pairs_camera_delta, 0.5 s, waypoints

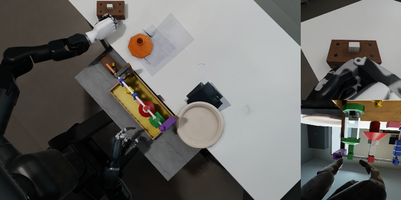R -56 137 970, 84 -49 22, -53 -84 15, 32, tips -13 83 178, -16 135 188, -23 87 125, -40 84 125, -57 84 116. L -196 -385 1079, -2 -74 67, 100 -3 0, 38, tips 21 92 170, 22 153 175, 26 104 118, 46 107 114, 62 108 107. Camera 1102, 0 -10 -100

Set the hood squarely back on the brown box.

R: position x=+0 y=+0 z=+0 grip=+3 thumb thumb_x=+0 thumb_y=+1 thumb_z=+0 index index_x=+0 index_y=-1 index_z=+0 | L: position x=+6 y=-32 z=-7 rotation rx=+7.0 ry=+0.0 rz=+0.9 grip=+7 index index_x=+0 index_y=+0 index_z=+0
